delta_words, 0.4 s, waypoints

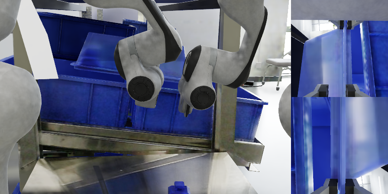R 143 232 1159, -4 3 100, 15 -99 4, 8. L 28 198 1114, 14 3 99, -14 99 -1, 23. Camera 451, 0 24 97, 100 0 0

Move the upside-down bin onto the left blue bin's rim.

R tipaway 0 close 8 L left 3 down 16 away 7 tipnear 1 ccw 1 tipleft 1 open 1
